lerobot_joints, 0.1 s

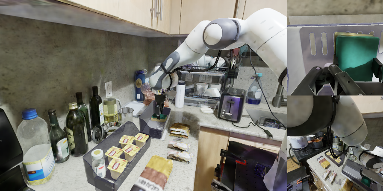R joints -20 46 -5 -92 4 136 -40, 622 -277 30, -4 1 -100, -22 97 2, 56. Camera 200 578 487, 52 -80 -31, -84 -55 1
{"j1.pos": -20.1, "j2.pos": 46.1, "j3.pos": -4.6, "j4.pos": -91.9, "j5.pos": 4.0, "j6.pos": 135.9, "j7.pos": -40.3, "grip.pos": 64}

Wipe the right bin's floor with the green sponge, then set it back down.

{"j1.pos": -22.3, "j2.pos": 50.4, "j3.pos": -4.2, "j4.pos": -86.8, "j5.pos": 4.2, "j6.pos": 135.8, "j7.pos": -43.5, "grip.pos": 18}
